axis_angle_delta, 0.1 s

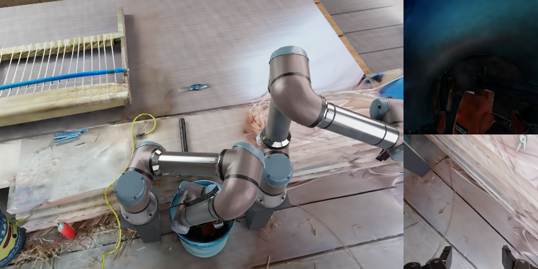R 31 -728 288, 0 0 -100, 73 -69 0, 68. L -30 -29 -163, -13 5 -99, -18 98 7, 87. Camera -491 78 1363, 55 -7 -83, -13 -99 0

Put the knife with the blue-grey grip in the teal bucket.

right position: 0.0 0.0 0.0; gripper: 6.8
left position: 0.4 -0.1 2.4; rotation: 0.27 0.77 -0.57 0.1; gripper: 8.8
